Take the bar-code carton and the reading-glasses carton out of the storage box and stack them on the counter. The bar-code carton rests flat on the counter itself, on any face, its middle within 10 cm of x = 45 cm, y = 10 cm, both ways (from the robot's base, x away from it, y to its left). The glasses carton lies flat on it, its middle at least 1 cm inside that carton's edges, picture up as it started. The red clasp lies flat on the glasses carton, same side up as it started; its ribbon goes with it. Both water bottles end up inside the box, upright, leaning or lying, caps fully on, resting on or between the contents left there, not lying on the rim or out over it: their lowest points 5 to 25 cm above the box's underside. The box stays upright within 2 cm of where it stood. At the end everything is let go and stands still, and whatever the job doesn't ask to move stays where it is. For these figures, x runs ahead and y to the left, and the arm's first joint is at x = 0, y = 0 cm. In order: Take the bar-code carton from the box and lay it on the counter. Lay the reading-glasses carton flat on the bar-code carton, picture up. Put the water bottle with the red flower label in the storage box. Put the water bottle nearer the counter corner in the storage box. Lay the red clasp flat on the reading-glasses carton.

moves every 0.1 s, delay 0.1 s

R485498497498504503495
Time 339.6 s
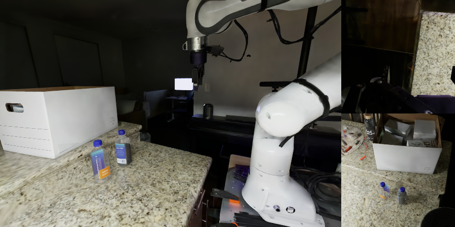C513 R535511419509597524461526411088e624456331

R470495495496508505495
R466494495496509506500
R457491495495511507492
R452490495495512507492
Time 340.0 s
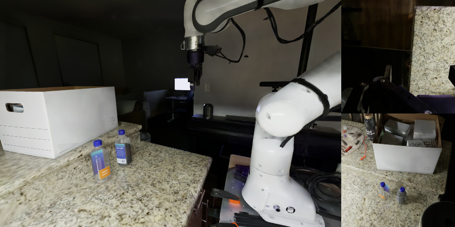C513 R530511418506597521455522413082e621454332

R447489494494513508494
R459491496495510506500
R458491496495511506493
R455490496494512507493
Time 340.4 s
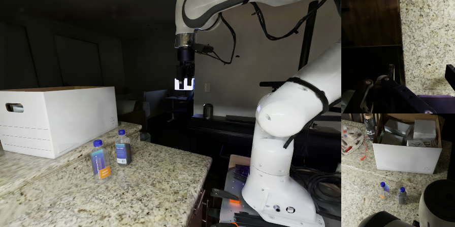C513 R518509416501599516445514418074e615450336

R449488494494513509495
R460490496495510506500
R458490496495511506493
R455490495495512507493
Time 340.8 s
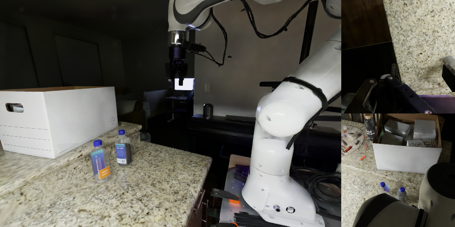C513 R506507414496599511435506424066e608447340

R449489494494513508495
R460491495495510506500
R458491496495511506493
R455490495494512507493
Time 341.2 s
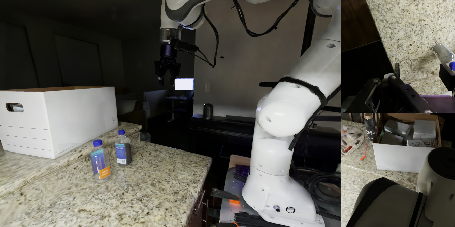C513 R495505412490599507427498431059e603445343

R449489494494513509495
R459491495495510506500
R458491495495510506493
R455490495494512507493
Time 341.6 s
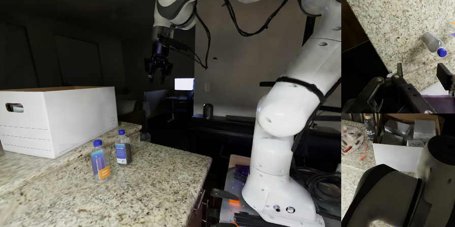C513 R483503410484599504421489440052e597443346

R449489493494513509495
R459491495495510506500
R458492495495511506493
R455491495494512507493
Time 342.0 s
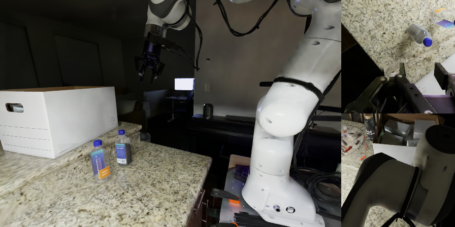C513 R472501409477597502416481449045e592442349

R449489493493513509494
R459491495494510507500
R458491495494511506492
R455491495494512507493
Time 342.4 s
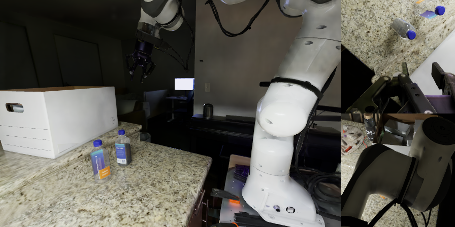C513 R461500407470595500413473459038e587442351

R449489493493513508494
R459492494495510506500
R458492494494510507493
R455491494494512508493
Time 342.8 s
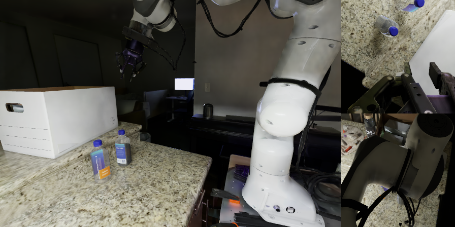C513 R450498405464593499411465470030e582442354

R449489493493513509495
R460492494494510506500
R457492494494510506493
R454491495493511507493
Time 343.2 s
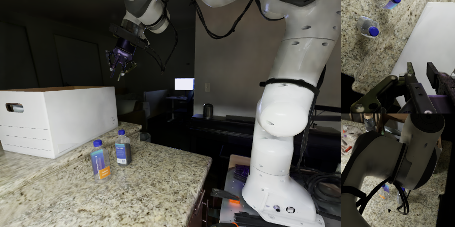C513 R439496403457590499411458481025e577442356

R448489494492513509493
R459492494494510507500
R457493494494510507493
R454492494493511507493
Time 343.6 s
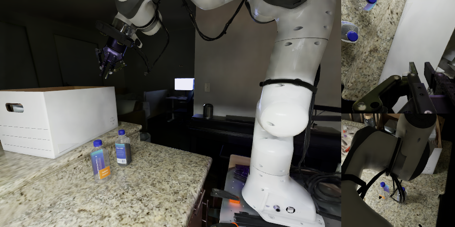C513 R427494402451587500413451492016e571443358

R448490494493513508495
R459493496494510506500
R457495498495510506495
R454497500495510506495
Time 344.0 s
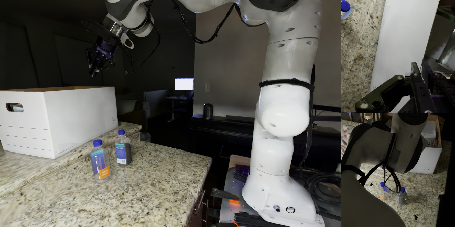C513 R417492400445584500416445503011e566444361

R450497501495511507495
R445500501495511507500
R443503503495511506500
R445504504495510506500
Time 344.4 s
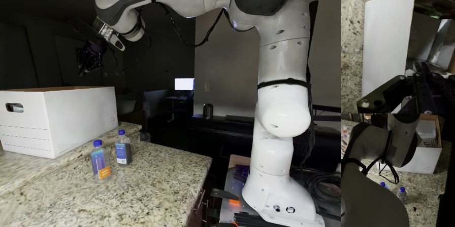C513 R405492399440580502421440514006e558447364

R444507506496509505490
R444509508496508505495
R448508509497507505500
R448511511497507504500
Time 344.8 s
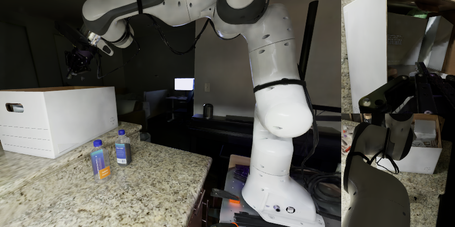C513 R390496400436577504426437523000e547453368

R450512513498506504500
R453512513498505503500
R464508511499504503500
R468506510499504503500
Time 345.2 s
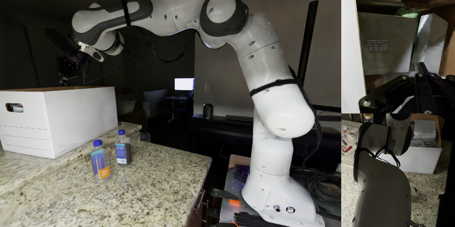C513 R380500402435576505428436527000e538458371

R472504509499503502500
R475503507500503502500
R477503507500503502500
R480504506500503501500
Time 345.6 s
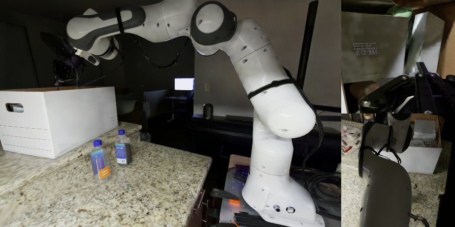C513 R373502404433574505430435529000e532464372

R482504506
R484503506
R485503506
R486503505500503500500
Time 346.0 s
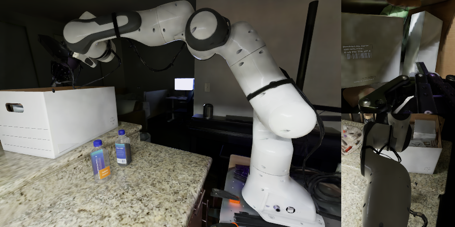C513 R370503405432573506431434530000e529467373

R489503504
R492502503
R495501503
R497500503
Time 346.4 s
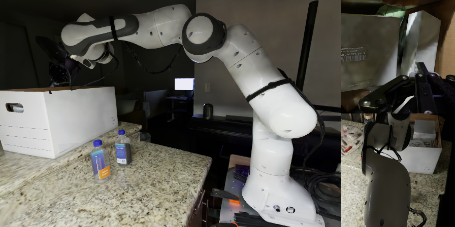C513 R367504406432573506432434531000e527469373

R498500503
R498501502
R498501502
R498501502
R498501502
R498502502
R498502502
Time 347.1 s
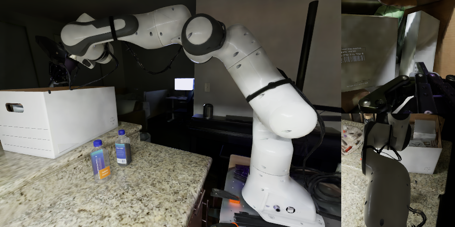C513 R367503406432573507432433531000e526470373

R499502502
R499502502
R500501502
hold
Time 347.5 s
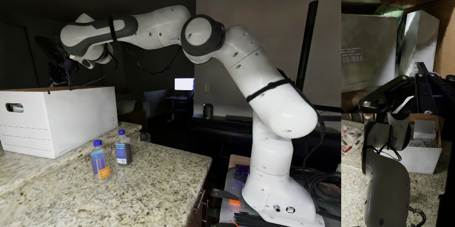C513 R367504406432573507432433531000e526471373

R490505501498502498500
R480509500497503498500
R472515500497503499500
R467520500497503501500
R472525501498503500500
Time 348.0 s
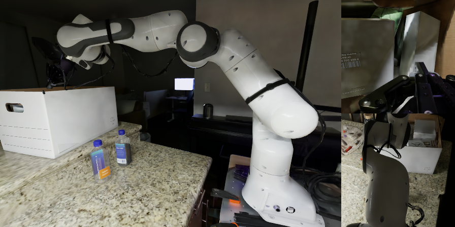C513 R362506405432573506432435534000e521476374

R480528502
R488528503
R493526503
R495516504
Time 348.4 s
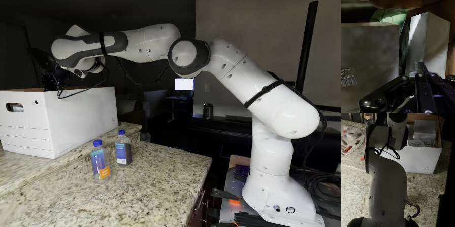C513 R358516405433574506432436536000e516484374

R495508503
R496503503
R496500502
R499500501500500499500
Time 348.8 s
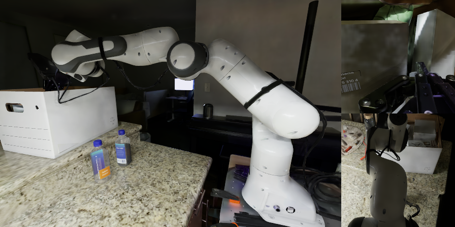C513 R357519405434575506432437536000e516485374

R503502499500500497500
R508505495500498494500
R514507492499497491500
R518507491499496489500
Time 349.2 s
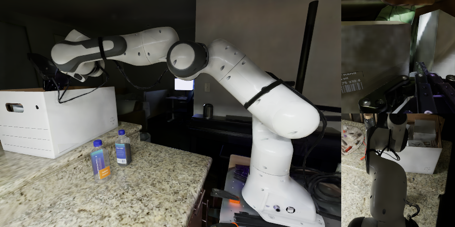C513 R358520405435576505430438536000e516485374

R520505491500496489500
R521504492500496490500
R522505493500496490500
R523506494499497490500
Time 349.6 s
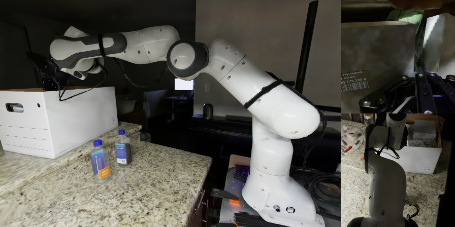C513 R360519403439579503426442534000e516485374

R524507494499497489500
R524506494499497490500
R524506495499498490500
R524504496499498490500
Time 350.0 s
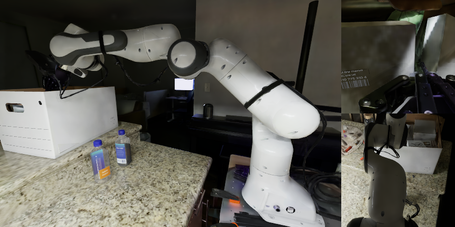C513 R361518402441580503425443534000e516484374

R525502496499498490500
R526501496499498490500
R527499497499498490500
R527498497498498490500
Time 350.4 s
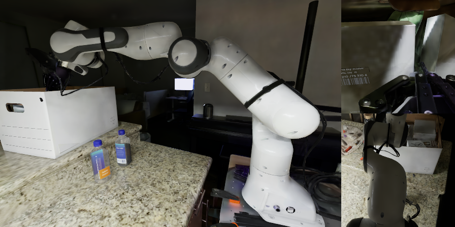C513 R363515402442582503424445534000e517482374

R528498497498498490500
R527499497498497490500
R528500496498497490500
R528501496497497491500
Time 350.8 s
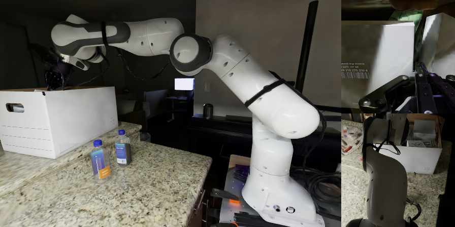C513 R366512403444583502422447534000e518480374

R527502496496496491500
R528503495495495492500
R528503495493494492500
R528504495492494494500
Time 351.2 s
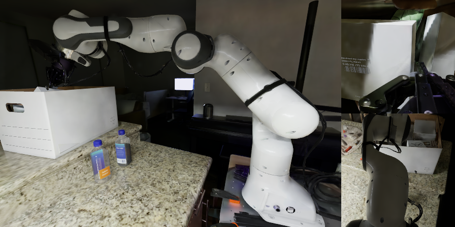C513 R369509403446584501421449534000e519479374

R529504494492494496500
R529504494492494497500
R530503494492494498500
R529504493492494499500
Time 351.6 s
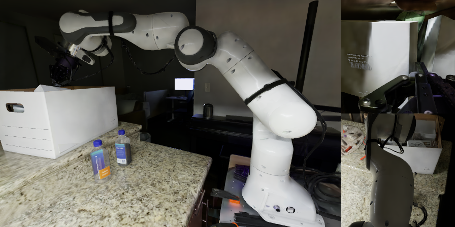C513 R373506403445583492420451534000e523475376

R529505493492494500500
R528505492491493500500
R528505492491493500500
R528506492490492500500
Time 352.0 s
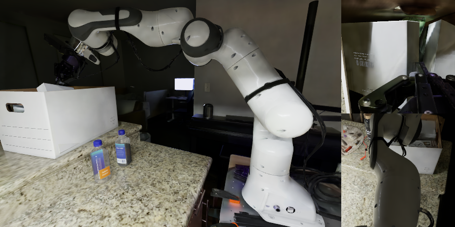C513 R377504402443581483420451534000e528470378

R528506492490492501500
R528506491489492500500
R529506491488492500500
R530507490488491499500
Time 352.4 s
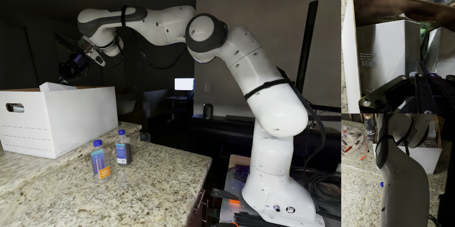C513 R380503402442576472420451535000e531467381

R531507490487490498500
R528501490487492495514
R524495490487495493500
R519490490487498492500
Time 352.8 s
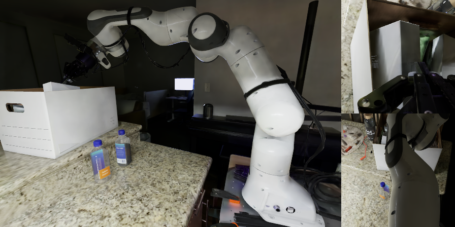C513 R385501402444572460418456536013e534466383

R514486490486500491493
R508482490485501492500
R503479491484502492504
R500483490484502493523
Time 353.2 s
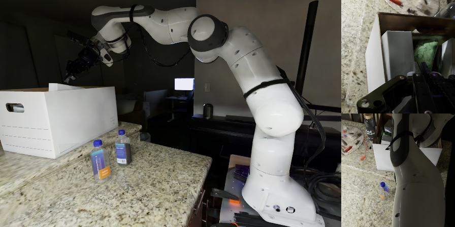C513 R389497399450572452415468541009e533468385

R498487488484502493520
R497492484484502493527
R497494482484502493518
R497495486487502495517
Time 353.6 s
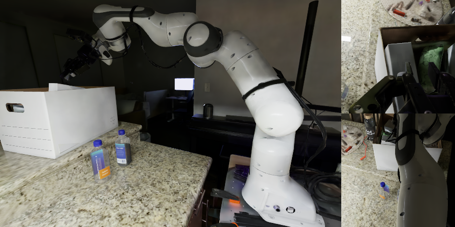C513 R390495396454569444414480546038e531472387

R497495486488502496525
R498494486489502496516
R499494486489501496514
R500494486489501495521
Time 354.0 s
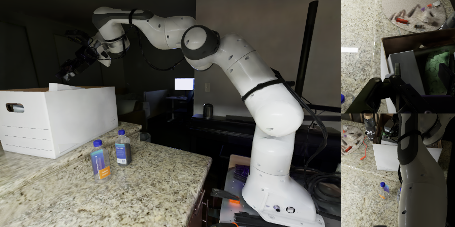C513 R389496393455566440414487550063e529474388

R500494486489501495517
R499494487489501495514
R499495488491501497500
R499495492493501498500e497504501
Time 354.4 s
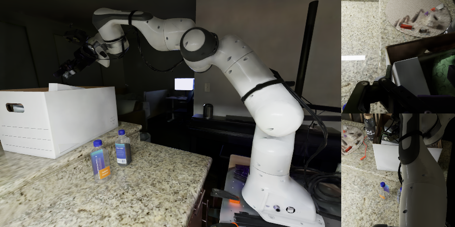C513 R389495390457563435415495552080e528475388

R500495494495500499500
R501495496496500499500
R501495496497500499500
R501496497497500499500
